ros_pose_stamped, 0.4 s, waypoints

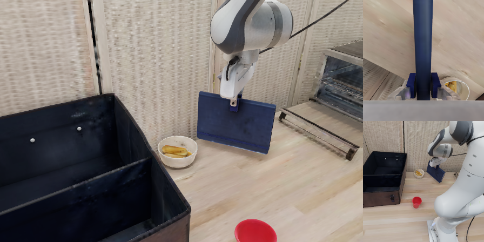R 507 -32 160, -3 3 -100, -55 83 4, 21. Camera -89 508 559, 74 -46 -50, -52 -85 0
pose: {position: {x: 0.5069, y: -0.0321, z: 0.1596}, orientation: {x: 0.288, y: -0.957, z: -0.020, w: 0.009}}
gripper: {position: 0.0205}

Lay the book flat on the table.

pose: {position: {x: 0.4308, y: -0.0170, z: 0.1932}, orientation: {x: 0.261, y: -0.928, z: -0.255, w: 0.068}}
gripper: {position: 0.0000}
